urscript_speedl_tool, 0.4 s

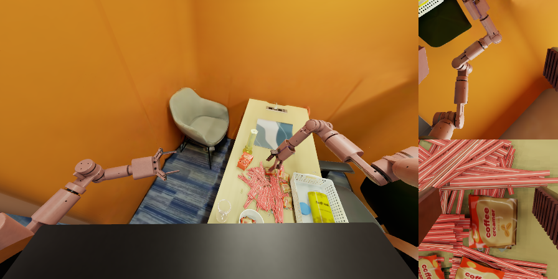R 367 710 453, -28 96 -2, 15 6 99, 68. L -143 510 347, 97 0 22, -19 -57 80, 81. Base. Camera 795, 0 73 69, 100 0 0

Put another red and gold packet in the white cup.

speedl(in_tool([-0.087, 0.022, 0.036, 0.08, 0.14, 0.07]), a=5) # right
rq_move(33) # right
speedl(in_tool([0.000, 0.000, 0.000, 0.00, 0.00, 0.00]), a=5) # left
rq_move(0) # left
set_base([0.000, 0.000, -0.002])
